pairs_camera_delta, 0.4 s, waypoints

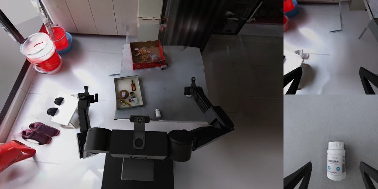R 401 -32 1367, -3 -5 100, 100 -2 3, 80. L -407 -1 1302, 0 -40 92, 100 4 2, 99. Camera 1255, 1 -47 -88

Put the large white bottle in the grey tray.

R: position x=+0 y=+20 z=+40 rotation rx=-0.7 ry=+0.0 rz=+0.0 grip=+1 | L: position x=+0 y=+0 z=+0
